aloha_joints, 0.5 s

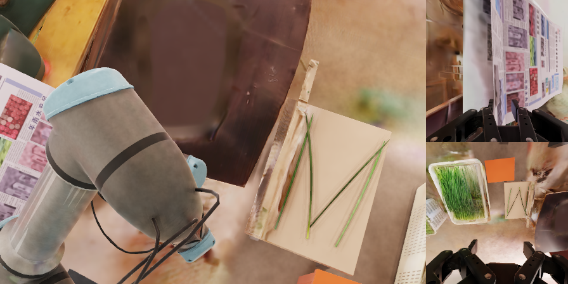R joints 46 -126 111 -95 -69 -42, 380 -329 598, 47 4 -88, -2 100 3, 88. L joints 64 -51 139 -131 -36 -56, 361 489 119, -4 91 -40, -8 40 91, 37. Camera 163 53 1363, 25 13 -96, 46 -89 0
[1.122, -0.898, 2.428, -2.287, -0.636, -0.983, 0.43, 0.795, -2.196, 1.944, -1.660, -1.209, -0.729, 1.00]

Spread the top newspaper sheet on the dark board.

[1.057, -0.904, 2.516, -2.312, -0.685, -1.055, 0.28, 0.795, -2.196, 1.944, -1.660, -1.209, -0.729, 1.00]
